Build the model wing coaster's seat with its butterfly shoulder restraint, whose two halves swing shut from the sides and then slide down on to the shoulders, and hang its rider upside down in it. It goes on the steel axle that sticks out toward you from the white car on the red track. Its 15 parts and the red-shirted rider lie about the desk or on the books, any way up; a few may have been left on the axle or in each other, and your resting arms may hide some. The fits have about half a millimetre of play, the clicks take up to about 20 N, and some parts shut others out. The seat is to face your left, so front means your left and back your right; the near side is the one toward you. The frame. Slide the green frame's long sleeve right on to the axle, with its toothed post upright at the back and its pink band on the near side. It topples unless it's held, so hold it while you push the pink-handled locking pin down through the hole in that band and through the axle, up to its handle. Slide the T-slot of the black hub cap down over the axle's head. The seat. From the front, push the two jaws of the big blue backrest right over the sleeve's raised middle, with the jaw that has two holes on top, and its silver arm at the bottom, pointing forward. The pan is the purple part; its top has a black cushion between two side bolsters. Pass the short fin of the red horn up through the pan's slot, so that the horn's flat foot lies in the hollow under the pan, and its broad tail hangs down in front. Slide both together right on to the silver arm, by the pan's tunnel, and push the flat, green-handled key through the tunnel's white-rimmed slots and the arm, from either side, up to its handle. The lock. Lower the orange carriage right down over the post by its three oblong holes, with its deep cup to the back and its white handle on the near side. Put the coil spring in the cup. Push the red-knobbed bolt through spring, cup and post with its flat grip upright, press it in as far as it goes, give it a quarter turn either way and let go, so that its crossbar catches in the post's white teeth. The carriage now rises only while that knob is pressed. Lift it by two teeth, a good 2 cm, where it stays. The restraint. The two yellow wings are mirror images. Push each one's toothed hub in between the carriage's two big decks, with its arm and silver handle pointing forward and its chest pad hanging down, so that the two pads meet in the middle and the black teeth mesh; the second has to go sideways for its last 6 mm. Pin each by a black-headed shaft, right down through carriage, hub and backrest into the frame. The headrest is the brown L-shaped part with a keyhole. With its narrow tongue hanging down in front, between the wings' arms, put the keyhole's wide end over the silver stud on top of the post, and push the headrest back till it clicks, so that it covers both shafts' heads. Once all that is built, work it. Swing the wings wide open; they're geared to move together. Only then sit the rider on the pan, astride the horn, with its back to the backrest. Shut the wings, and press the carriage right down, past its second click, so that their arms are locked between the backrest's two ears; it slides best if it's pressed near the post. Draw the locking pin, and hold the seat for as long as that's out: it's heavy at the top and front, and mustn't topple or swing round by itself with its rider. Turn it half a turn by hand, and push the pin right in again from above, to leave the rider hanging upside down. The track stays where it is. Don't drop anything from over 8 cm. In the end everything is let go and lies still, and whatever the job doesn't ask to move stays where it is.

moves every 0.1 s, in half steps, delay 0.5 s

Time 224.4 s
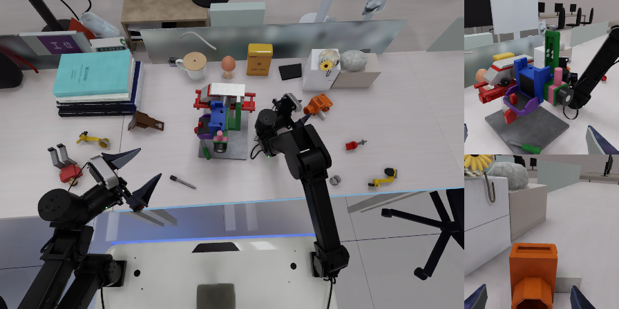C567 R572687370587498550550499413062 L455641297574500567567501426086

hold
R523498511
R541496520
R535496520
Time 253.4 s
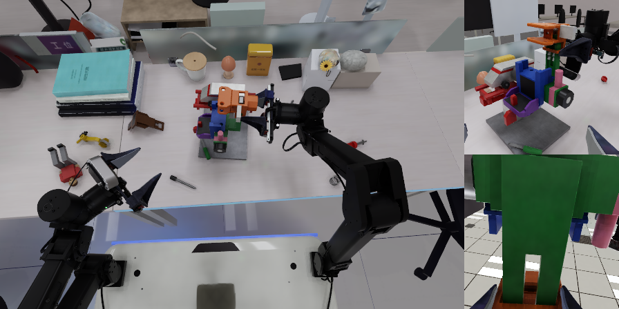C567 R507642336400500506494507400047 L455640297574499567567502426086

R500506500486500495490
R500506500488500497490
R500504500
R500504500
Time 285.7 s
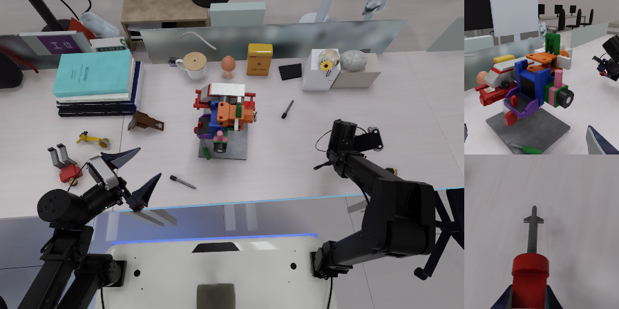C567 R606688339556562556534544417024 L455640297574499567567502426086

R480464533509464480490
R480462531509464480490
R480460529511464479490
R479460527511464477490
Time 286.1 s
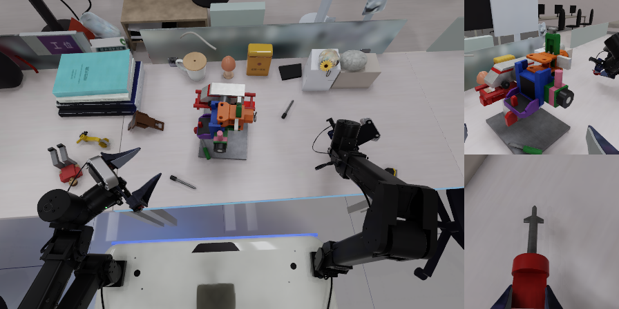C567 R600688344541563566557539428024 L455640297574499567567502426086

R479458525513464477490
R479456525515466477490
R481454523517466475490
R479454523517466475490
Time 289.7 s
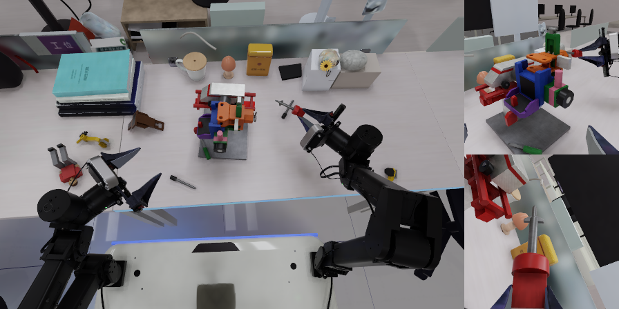C567 R553655343429506570530412537024 L455640297574499567567502426086

R483476477539486480490
R479478481537488482490
R488484491525496489490
R488486499514502495490
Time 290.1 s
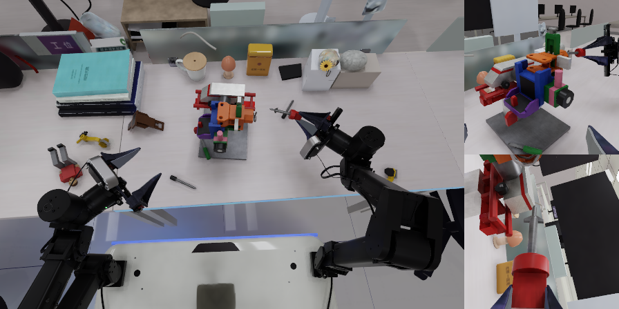C567 R549652338420502560513403521024 L455640297574499567567502426086

R484486503510504497490
R484486507508506498490
R489488509506508500490
R490488507504508500490
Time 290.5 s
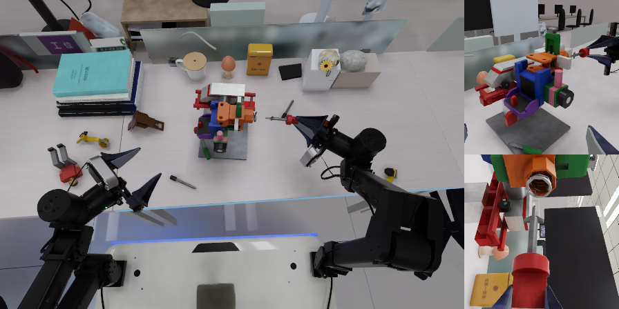C567 R547650334415500552502400504024 L455640297574499567567502426086

R490486507506506500490
R490488507506506498490
R496488508506506498490
R501488510506508500490
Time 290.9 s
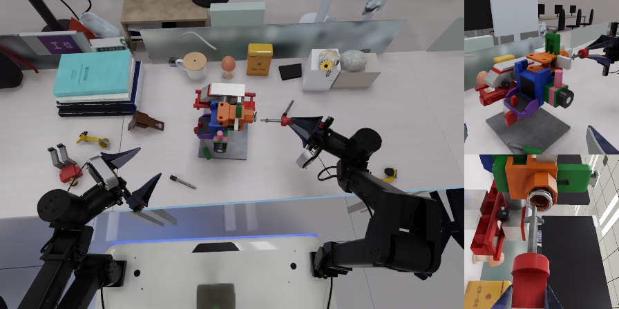C567 R543650333414500551501400502024 L455640297574499567567502426086

R503486510506508500490
R504486508506508500490
R504488508504506500490
R506488508504506500490
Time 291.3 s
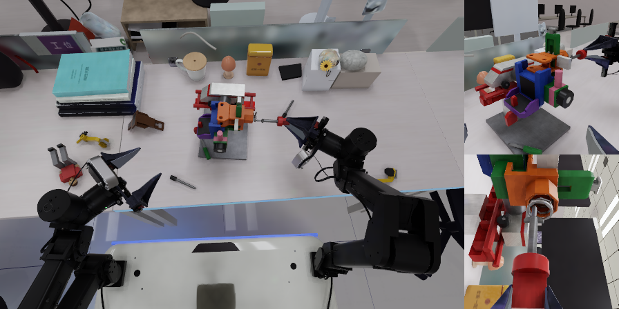C567 R540650333414501551500400502024 L455640297574499567567502426086

R504490506504504500490
R502490504
R502492502
R500496500
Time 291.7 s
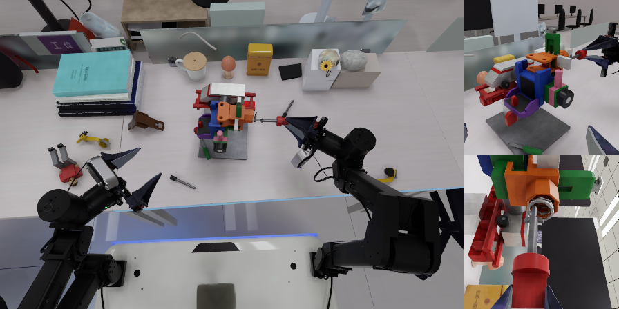C567 R540650333414500552500400501024 L455640297574499567567502426086

hold
hold
hold
R500498502
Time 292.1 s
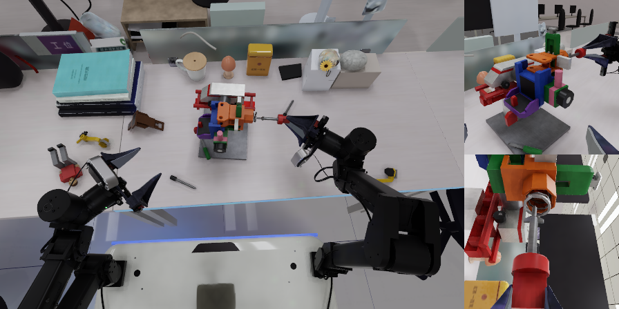C567 R541649334415500553500400499024 L455640297574499567567502426086

R500496504498500500490
R500498504
hold
R496502500
R492502500
R490502501
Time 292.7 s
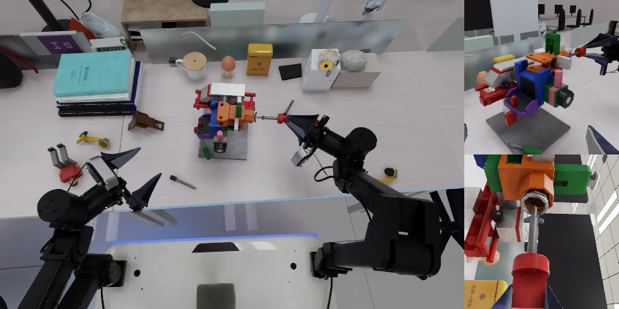C567 R541648334415499553500400499024 L455640297574499567567502426086

R490504501
R490502501
R492502502
R492502502
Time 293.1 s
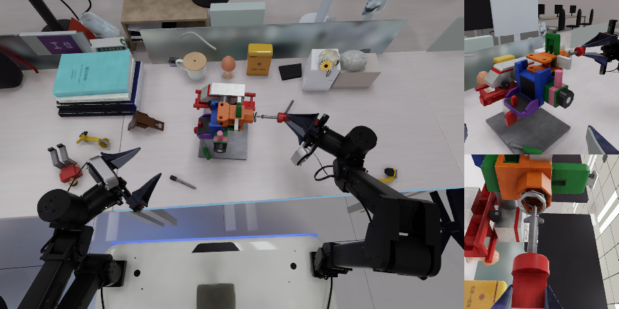C567 R540648334415499553500400500024 L455640297574499567567502426086

R490502501
R490502501
R490502501
R490502501
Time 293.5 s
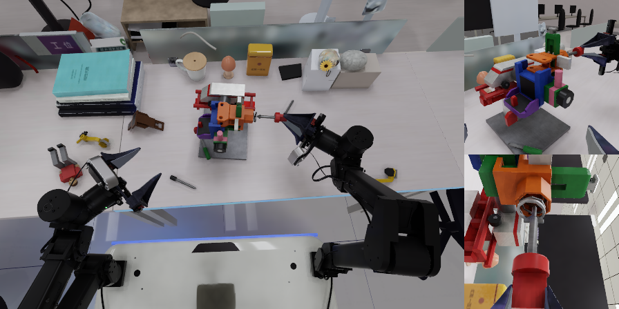C567 R538648335415500553501400500024 L455640297574499567567502426086

R490502499
R488502501
R486502501
R486502501
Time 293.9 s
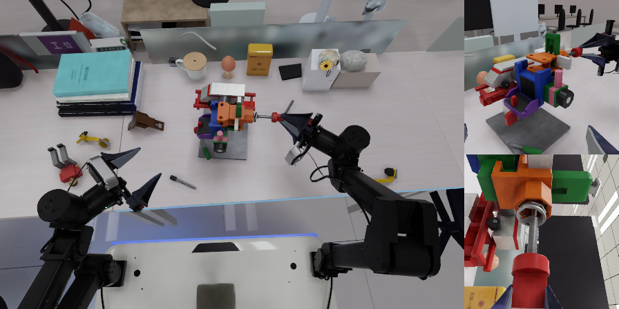C567 R536648335415500553501400500024 L455640297574499567567502426086

R486502501
R488502501
R488502501
R486502501
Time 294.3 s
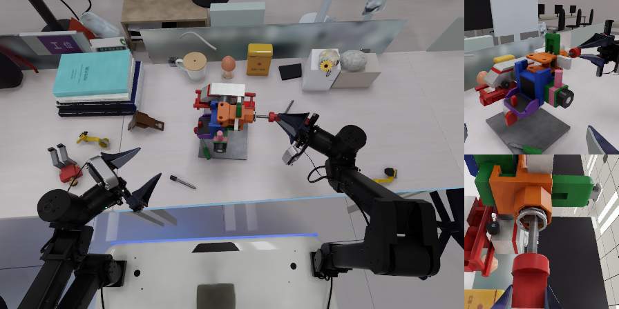C567 R534648335415500553500400500024 L455640297574499567567502426086

R486500501
R486500501
R488500503
R488502503
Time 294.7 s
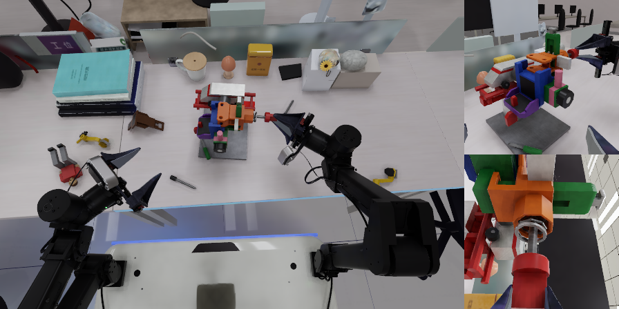C567 R531648335415500553500400500024 L455640297574499567567502426086

R486502501
R484504501
R484502501
R486502501
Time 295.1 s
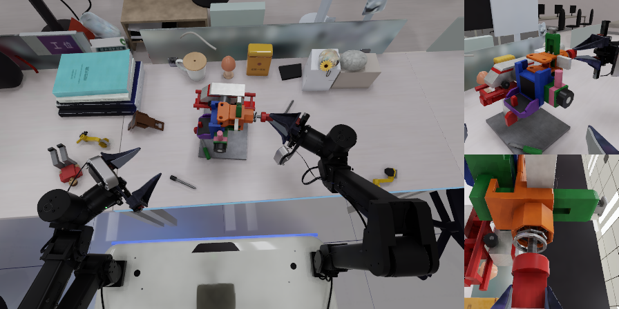C567 R528648335415500553500400500024 L455640297574499567567502426086

R486502501
R484502501
R484502501
R484502501
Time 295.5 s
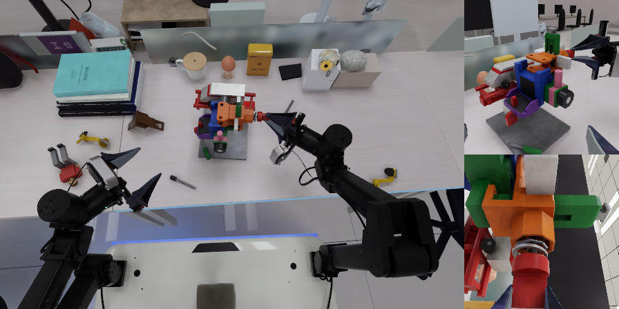C567 R525648335415500553500400500024 L455640297574499567567502426086

R482504501
R484504501
R500500500500500500490
hold
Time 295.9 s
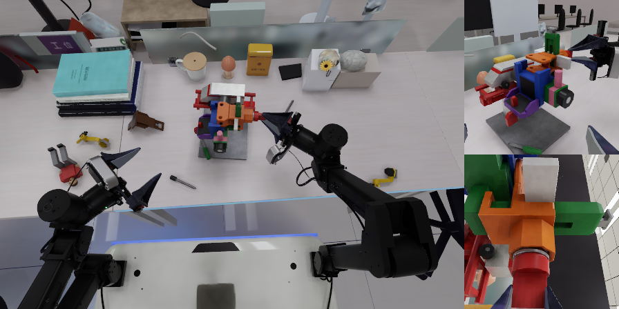C567 R523648335416500554500400500024 L455640297574499567567502426086

hold
hold
R492500498
R486500495500496500490
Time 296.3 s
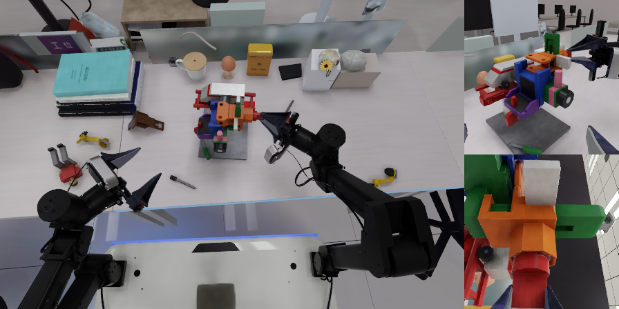C567 R523648336416500554500400500024 L455640297574499567567502426086

R482500493
R476500491498494500490
R473500487498492500490
R469500484498490500490
R471500486500490500490
R471500484500488500490
R471500484500488500490
R471500484500488500490
R471500484500488500490
